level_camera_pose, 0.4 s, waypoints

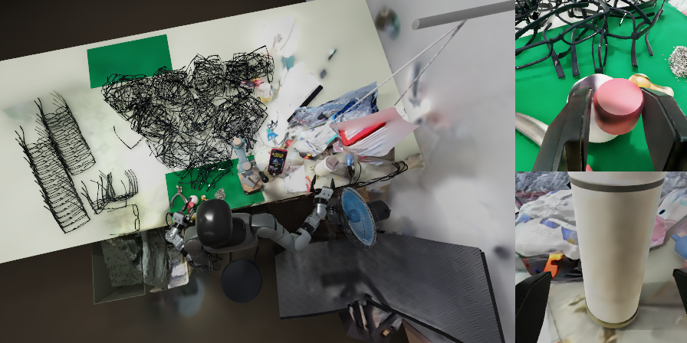R 330 1016 126, 22 17 96, 97 2 -22, 81. L -345 1075 -3, 39 28 88, 91 -1 -40, 29. Camera 1133, 0 99 16, 100 0 0
R582754282522517596597502478081 L414769249539528588591499460029

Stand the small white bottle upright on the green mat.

R582754282522517596597502478082 L414769250539528588592499460046
